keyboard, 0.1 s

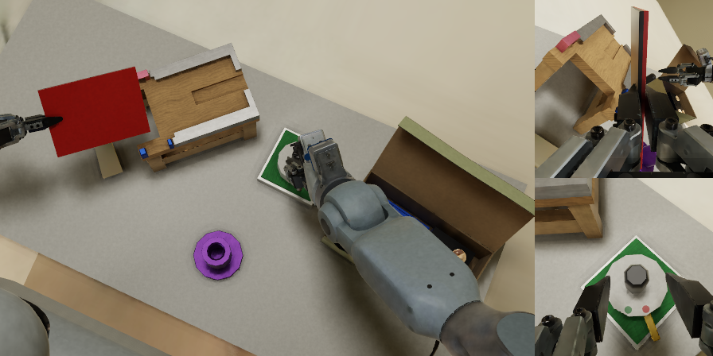R 64 1228 350, -21 82 53, 93 1 36, 48. L -365 1124 386, 92 25 31, 39 -75 -54, 5. Camera 1380, 0 97 24, 100 0 0

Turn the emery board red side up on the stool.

L> f14 w1 k6 q2 l5 x5
